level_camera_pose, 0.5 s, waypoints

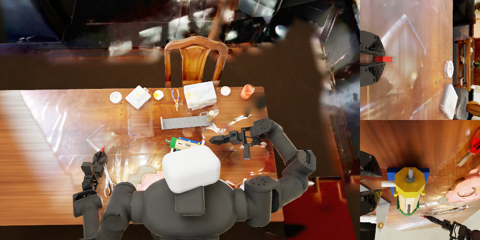R 180 1246 306, -88 48 -3, -48 -87 13, 21. L -475 1309 256, 1 49 87, 100 0 -2, 9. Camera 1325, 0 94 33, 100 0 0
R545812326412548497452413513021 L381827314501549587600500498009

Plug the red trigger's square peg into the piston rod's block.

R545812326412548497452413513022 L386819314502552586599512491000
